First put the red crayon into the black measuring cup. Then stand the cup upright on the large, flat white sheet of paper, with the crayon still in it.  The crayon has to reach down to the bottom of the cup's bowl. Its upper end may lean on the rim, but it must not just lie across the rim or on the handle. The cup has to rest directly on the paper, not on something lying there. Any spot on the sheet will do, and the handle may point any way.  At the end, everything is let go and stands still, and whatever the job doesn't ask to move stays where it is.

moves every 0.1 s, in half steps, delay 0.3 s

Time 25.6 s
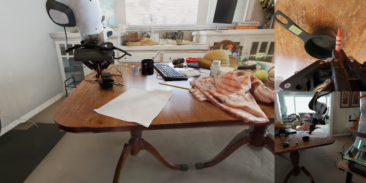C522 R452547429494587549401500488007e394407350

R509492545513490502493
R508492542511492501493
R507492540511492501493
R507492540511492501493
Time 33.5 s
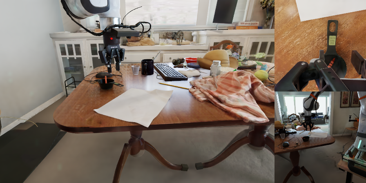C522 R468544426500600499437500422049e397412359

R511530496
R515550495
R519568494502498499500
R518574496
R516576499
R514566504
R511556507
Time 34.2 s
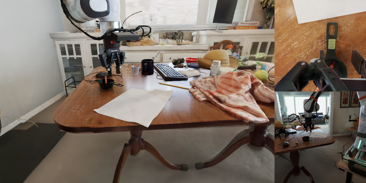C522 R469550425501600499437500423049e399414361

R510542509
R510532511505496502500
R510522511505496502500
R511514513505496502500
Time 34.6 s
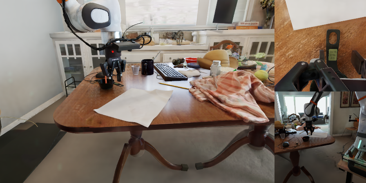C522 R469558423501600498437499423049e402417364

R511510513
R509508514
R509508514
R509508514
